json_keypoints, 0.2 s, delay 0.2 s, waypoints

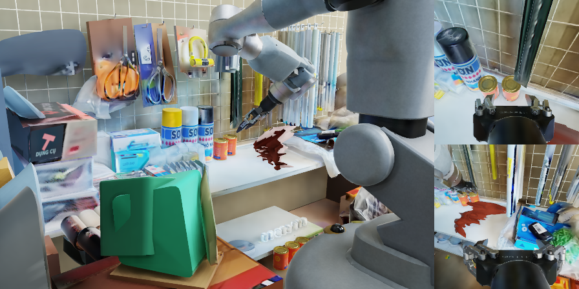R 296 -317 186, 76 25 -60, 30 -95 -1, 104. L 564 -10 111, 65 26 -72, 38 -93 0, 69. Camera -462 875 394, 78 -58 -24, -60 -80 0
{"right": {"points": [204.0, -346.4, 257.3, 276.8, -257.8, 186.1, 314.3, -375.6, 185.2]}, "left": {"points": [486.3, -41.2, 197.1, 580.8, -50.7, 111.4, 547.3, 31.3, 111.2]}}

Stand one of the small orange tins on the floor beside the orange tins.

{"left": {"points": [495.0, -52.1, 192.4, 591.1, -57.6, 108.4, 555.2, 22.3, 107.8]}}
